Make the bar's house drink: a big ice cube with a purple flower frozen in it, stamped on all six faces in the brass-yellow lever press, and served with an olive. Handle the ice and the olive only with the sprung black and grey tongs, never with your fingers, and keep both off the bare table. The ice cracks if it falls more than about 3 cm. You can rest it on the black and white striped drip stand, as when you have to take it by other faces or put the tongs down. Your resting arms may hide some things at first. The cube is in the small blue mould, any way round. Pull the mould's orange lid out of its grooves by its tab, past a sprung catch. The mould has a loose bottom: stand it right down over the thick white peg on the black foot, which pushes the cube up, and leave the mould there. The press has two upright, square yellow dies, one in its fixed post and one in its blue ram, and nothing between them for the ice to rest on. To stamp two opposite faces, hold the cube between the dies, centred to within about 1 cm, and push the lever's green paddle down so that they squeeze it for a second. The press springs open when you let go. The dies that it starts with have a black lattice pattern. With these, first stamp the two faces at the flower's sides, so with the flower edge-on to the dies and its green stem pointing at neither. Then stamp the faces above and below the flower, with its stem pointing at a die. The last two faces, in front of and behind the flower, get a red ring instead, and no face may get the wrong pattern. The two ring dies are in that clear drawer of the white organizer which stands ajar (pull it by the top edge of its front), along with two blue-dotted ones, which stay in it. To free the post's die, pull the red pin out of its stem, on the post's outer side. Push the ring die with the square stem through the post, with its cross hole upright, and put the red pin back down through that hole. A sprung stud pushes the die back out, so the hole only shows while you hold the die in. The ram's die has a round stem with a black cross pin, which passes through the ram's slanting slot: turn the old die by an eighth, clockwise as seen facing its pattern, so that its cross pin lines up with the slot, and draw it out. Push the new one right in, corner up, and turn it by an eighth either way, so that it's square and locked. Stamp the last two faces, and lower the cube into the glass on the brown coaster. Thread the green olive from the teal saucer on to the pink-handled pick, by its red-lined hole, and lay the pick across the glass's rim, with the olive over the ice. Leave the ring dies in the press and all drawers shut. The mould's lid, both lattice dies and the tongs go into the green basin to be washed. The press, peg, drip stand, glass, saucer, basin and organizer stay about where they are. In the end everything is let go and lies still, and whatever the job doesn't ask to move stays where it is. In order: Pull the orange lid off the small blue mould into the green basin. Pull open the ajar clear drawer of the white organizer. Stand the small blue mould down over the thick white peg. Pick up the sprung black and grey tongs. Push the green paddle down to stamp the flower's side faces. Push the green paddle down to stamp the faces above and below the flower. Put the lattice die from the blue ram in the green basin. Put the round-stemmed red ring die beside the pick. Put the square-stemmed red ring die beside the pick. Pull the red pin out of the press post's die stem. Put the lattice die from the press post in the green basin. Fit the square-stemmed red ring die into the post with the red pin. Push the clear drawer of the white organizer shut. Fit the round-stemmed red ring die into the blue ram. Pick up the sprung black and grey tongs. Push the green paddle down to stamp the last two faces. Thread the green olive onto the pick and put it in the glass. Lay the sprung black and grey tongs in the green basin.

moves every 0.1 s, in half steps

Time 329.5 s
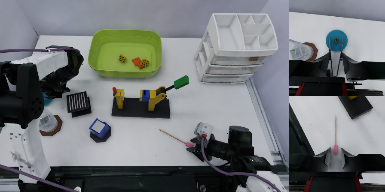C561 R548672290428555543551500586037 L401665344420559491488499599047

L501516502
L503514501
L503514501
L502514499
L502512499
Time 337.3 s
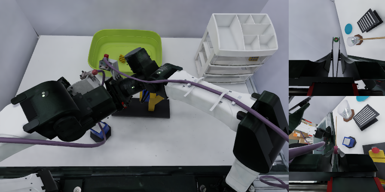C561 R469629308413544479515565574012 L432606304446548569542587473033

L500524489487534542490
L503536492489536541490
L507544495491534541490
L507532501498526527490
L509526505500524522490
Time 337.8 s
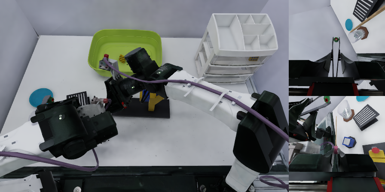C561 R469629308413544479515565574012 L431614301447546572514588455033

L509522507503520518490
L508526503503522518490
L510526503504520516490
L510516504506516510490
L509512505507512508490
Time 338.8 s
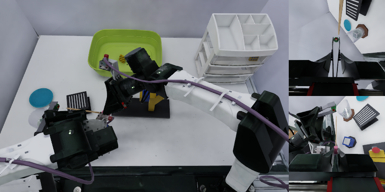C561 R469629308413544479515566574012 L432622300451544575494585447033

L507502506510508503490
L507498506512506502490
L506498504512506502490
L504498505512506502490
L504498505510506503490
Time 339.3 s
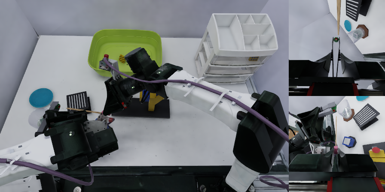C561 R469629308413544479515566574012 L432622301452542577492585448033

L504498505509504501490
L503496503506504500490
L503496501
hold
hold
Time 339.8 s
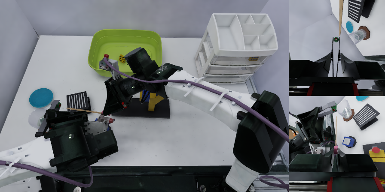C561 R469629308413544479515566574012 L433622301453539579492587452033

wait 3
L502504499
L504508498
L506510500
L508512499
L510514498
L510514498
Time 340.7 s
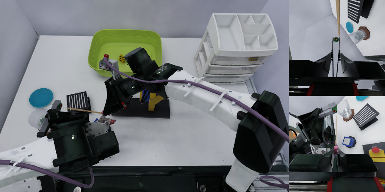C561 R469629308413544479515566574012 L434623301454539580490587451033

L510516498
L509514496
L509516496
L509516496
L506512498500496496490
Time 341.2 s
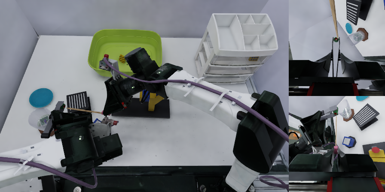C561 R469629308413544479515566574012 L435624301454539580490587452033

L504510498500496496490
L501508497
L501508497
L501508497
L501508497
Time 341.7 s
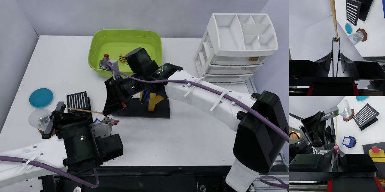C561 R469629308413544479515566574012 L436625301454539580491588452033

L501506497
L499504498
hold
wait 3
L497504499
L497504497
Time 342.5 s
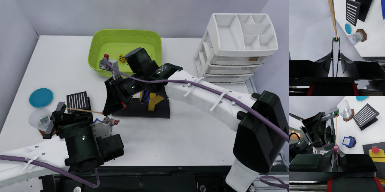C561 R469629308413544479515566574012 L436625301453539579492588452033

L497504497
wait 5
L502500499
L504500498
L506500500
L506498500
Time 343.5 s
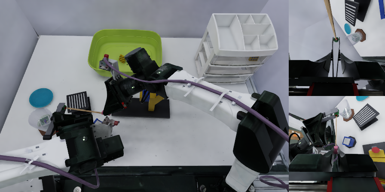C561 R469629308413544479515566574012 L436626300454540579492587452033

L508498499
L508498499
L510496498
L509494501
L509494501
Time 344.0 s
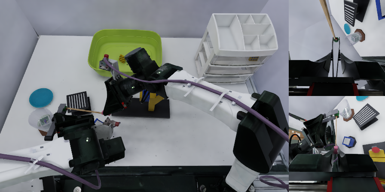C561 R469629308413544479515566574012 L436627300453539579492587452033

L509492501
L509492501
L509492501
L510492503
L510492503
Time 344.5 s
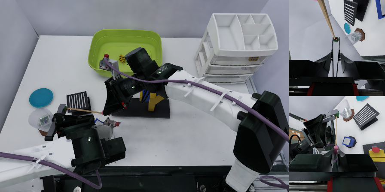C561 R469628308413544479515566574012 L437626300452540579491587451033

L508494503
L508496503
L506498504
L506498504
L506498504
L506498504
L505498502
L503498503
R499504503 L503498503
R499504503 L503498503
R499504503 L503498503
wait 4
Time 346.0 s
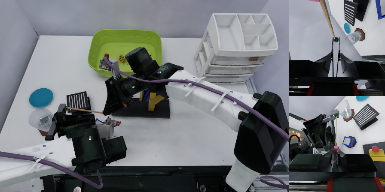C561 R470628308413544479515566574012 L437626300453540578492587451033

hold
hold
hold
hold
hold
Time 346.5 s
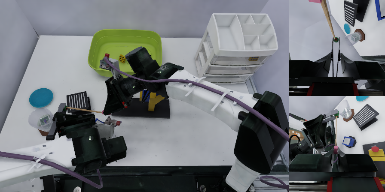C561 R470628309413544479515566574012 L437626300453540579492587451033

L494498500
L486498502501498502490
L482498503
L477498503
L473500502
L470502501
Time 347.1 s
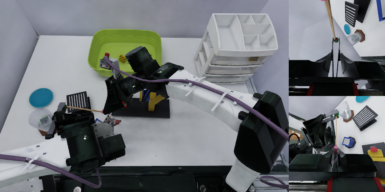C561 R469628309412543480515565574012 L437625301454541579494587452033

R501504497 L468504502499498507490
R501504497 L468504500497498508490
R502504495 L466508496496496510490
R503502492 L465512493492496512490
R503502492 L467512492493496514490
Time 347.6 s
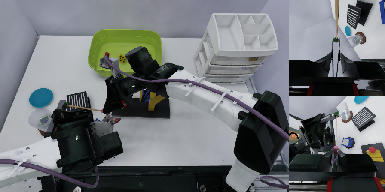C561 R469628310412544481516564575012 L437624302457540581496589454033

R503502492 L467512492491494515490
R503502492 L466510490493494514490
R503502492 L466510490493494514490
R501502493 L470510490492494512490
R502500495 L479506491492496507490
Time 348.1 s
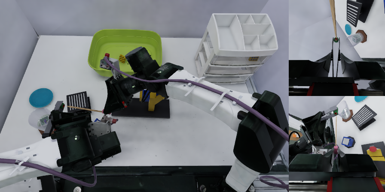C561 R470629309413545480517565574012 L434625302454539580494588453033

R500498496 L487502494493498505490
R500496496 L493502494495500504490
R498496496 L496504495
R498496496 L498504496
L501504497
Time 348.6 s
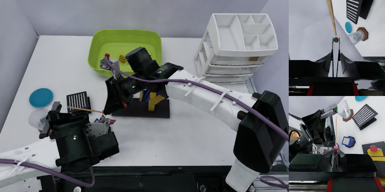C561 R470629309413544480516565574012 L433625301453539579492587452033

L502504499
L504504498
L504504498
L504504498
L504504498
L502504499
hold
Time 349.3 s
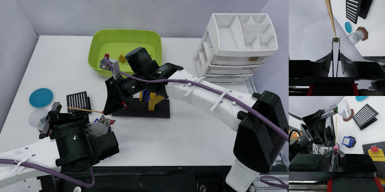C561 R470629309413544479516566574012 L433625301453539579492587452033

hold
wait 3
L504500500
L509500501
L509500501
L511498500
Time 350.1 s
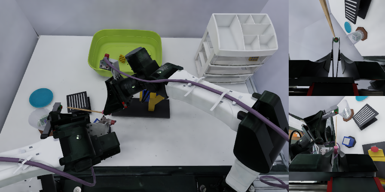C561 R470629309413544479516566574012 L433626301452540578491587451033

L511496500
L511494500
L511492500
L513492501
L513490501
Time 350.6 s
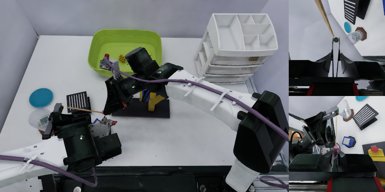C561 R470629309413544479516566574012 L434627301452540578491586451033

L514490503
L513490501
L513490501
L513490501
L513490501
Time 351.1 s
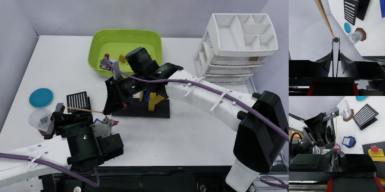C561 R470629309413544479516566574012 L435627301452539578491586451033

L512490502
L512490502
L509490501
L509490501
L507490501
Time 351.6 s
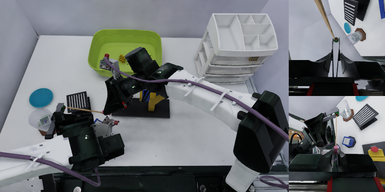C561 R470629309413544479516566574012 L435627301452540578491587451033

L507490501
L507490501
L504494500
hold
hold
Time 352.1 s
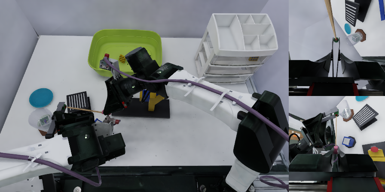C561 R470629309413544479516566574012 L436625301453540579492587451033

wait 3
L504500498
L504500498
L506500500
L506498500
L506498500
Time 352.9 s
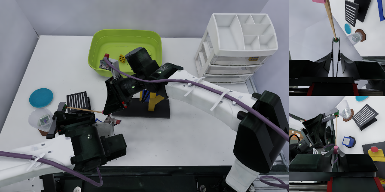C561 R469629309413544479516566574012 L437625301453539579492587451033

L506498500
L506500498
L506500498
L506498498
hold
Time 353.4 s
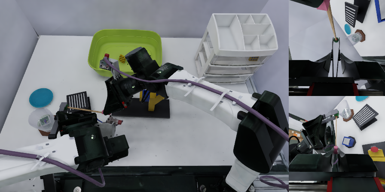C561 R469629309413544479516566574012 L439625301453539579492587452033

hold
hold
hold
hold
L502500499
L506500500
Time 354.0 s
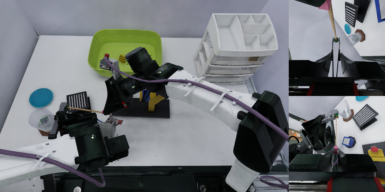C561 R469629309413544479516566574012 L439625301453540579492587451033

L508500499
L510502498
L507502497
L507500497
L506500498
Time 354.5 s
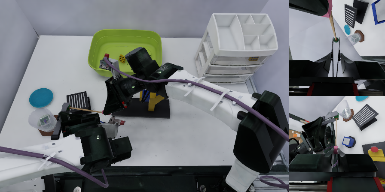C561 R469629309413544479516566574012 L441625300453540579492587451033

L506500498
L506500498
L507500497
R493500503 L506500498
R483500505
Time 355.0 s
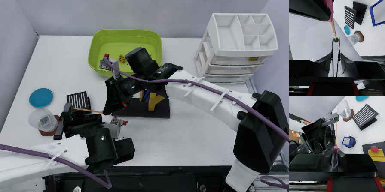C561 R469628309413544479516565574012 L442625300453540579492587452033

R473500507
R464500508
R459504510
R458504513 L503504501
R458504513 L503504501
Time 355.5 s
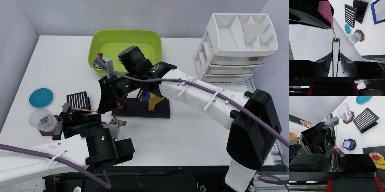C561 R464628309413544479515565574012 L442625300452539579491587451033

R458504513 L503504501
R460504512 L503504503
R460504512 L503504501
R460504512 L503504501
R460504512
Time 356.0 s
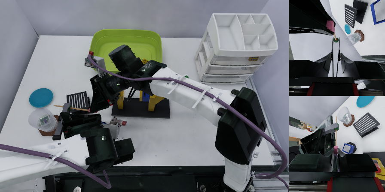C561 R458628311413544479515565574012 L442625300452539579491587451033

R468504511
R471502509
R473502509
R471502509
R473502509
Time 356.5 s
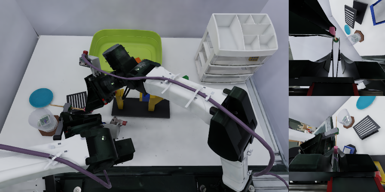C561 R454628311413545479516565574012 L442625300453539579492587452033

R475502508
R475502508
R473502509
R478502509
R481502508
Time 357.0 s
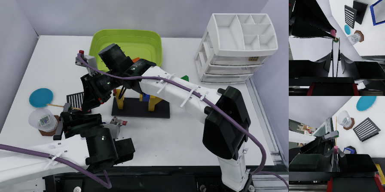C561 R451628312413545479516565574012 L442625300453539579492587452033

R488502507
R488502507
R488502507
R488502507
R490502506
